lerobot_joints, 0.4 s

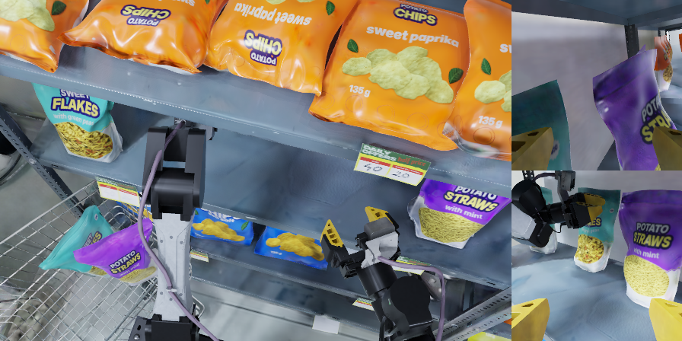R joints 30 47 12 34 -5 -1, 264 -38 219, 82 58 -2, 58 -82 0, 68. L joints 11 137 90 85 72 -27, 544 158 239, 43 -88 18, -87 -46 -15, 67. Camera -92 34 1059, 43 12 -89, 27 -96 0
{"right_j1.pos": 30.2, "right_j2.pos": 46.9, "right_j3.pos": 11.7, "right_j4.pos": 33.8, "right_j5.pos": -4.9, "right_j6.pos": -0.5, "right_grip.pos": 72, "left_j1.pos": 11.5, "left_j2.pos": 137.2, "left_j3.pos": 89.8, "left_j4.pos": 84.7, "left_j5.pos": 71.7, "left_j6.pos": -27.2, "left_grip.pos": 72}

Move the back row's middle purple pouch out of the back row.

{"right_j1.pos": 30.2, "right_j2.pos": 46.9, "right_j3.pos": 11.7, "right_j4.pos": 33.7, "right_j5.pos": -4.9, "right_j6.pos": -0.5, "right_grip.pos": 71, "left_j1.pos": 10.3, "left_j2.pos": 146.0, "left_j3.pos": 106.8, "left_j4.pos": 88.0, "left_j5.pos": 76.5, "left_j6.pos": -45.0, "left_grip.pos": 74}
